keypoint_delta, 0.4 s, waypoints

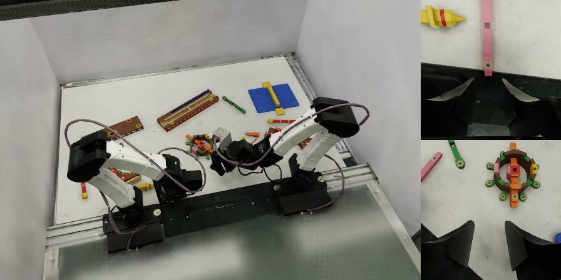R 23 1077 756, -68 50 54, 62 0 78, 49. L -141 1109 621, -17 88 45, 94 0 35, 40. Camera 1148, 0 78 62, 100 0 0

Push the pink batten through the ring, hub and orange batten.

R500500500499502496504501503 L496521507503500501494500498
